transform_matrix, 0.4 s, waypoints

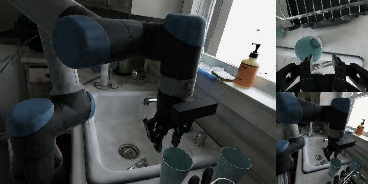R 265 -283 195, 11 -2 -99, -97 22 -11, 42. Camera -38 -497 490, 59 69 -42, 80 -59 14
matrix: -0.223 -0.969 0.110 0.265 -0.975 0.222 -0.023 -0.283 -0.002 -0.112 -0.994 0.195; gripper: 0.042

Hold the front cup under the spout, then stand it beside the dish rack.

matrix: -0.221 -0.969 0.112 0.265 -0.975 0.219 -0.028 -0.285 0.003 -0.115 -0.993 0.201; gripper: 0.043
